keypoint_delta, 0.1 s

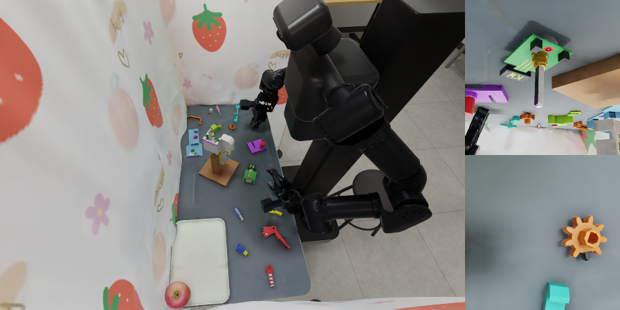R 121 940 839, -27 96 -3, -10 0 100, 27. L 173 886 483, -40 42 82, -15 -91 39, 64. Camera 956, 0 83 56, 100 0 0

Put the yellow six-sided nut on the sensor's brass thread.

R500498500496500527501500472 L500500500501504499500496502
